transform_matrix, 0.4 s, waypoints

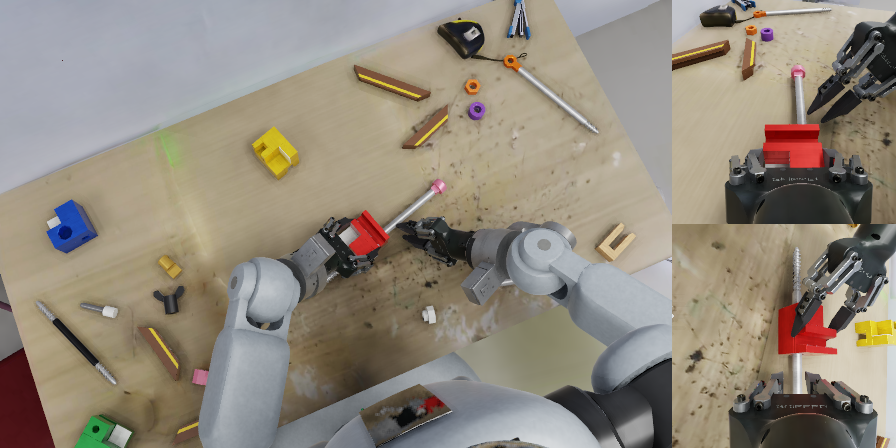R 324 -174 41, 54 43 -72, 73 19 66, 26. L 349 -111 38, 19 -68 -71, -96 -27 0, 66. Camera 145 41 1239, 20 -9 -98, -42 -91 0
right matrix: -0.422 0.727 0.542 0.324 0.882 0.192 0.429 -0.174 0.208 0.659 -0.723 0.041; gripper: 0.026
left matrix: 0.190 -0.964 0.188 0.349 -0.682 -0.268 -0.680 -0.111 0.706 0.001 -0.708 0.038; gripper: 0.066

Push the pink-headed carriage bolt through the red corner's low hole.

right matrix: -0.372 0.871 0.322 0.361 0.890 0.235 0.391 -0.232 0.265 0.432 -0.862 0.052; gripper: 0.027
left matrix: 0.196 -0.961 0.194 0.348 -0.681 -0.276 -0.678 -0.111 0.706 0.000 -0.709 0.038; gripper: 0.025
